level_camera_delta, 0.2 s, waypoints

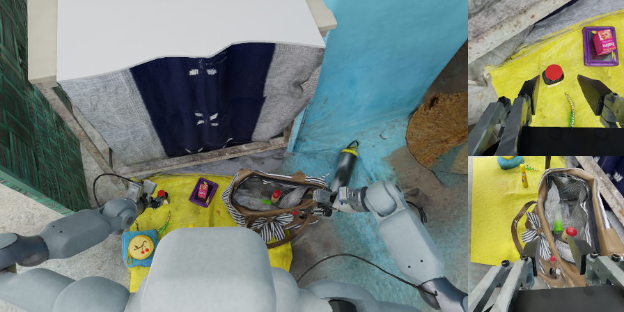R 246 1184 364, -63 76 17, 12 -11 99, 38. L -284 1331 447, 21 84 50, 92 -1 -38, 51. Camera 1483, 1 91 42, 100 -1 0

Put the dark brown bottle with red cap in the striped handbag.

R500500500500500500499 L503545520500501500497
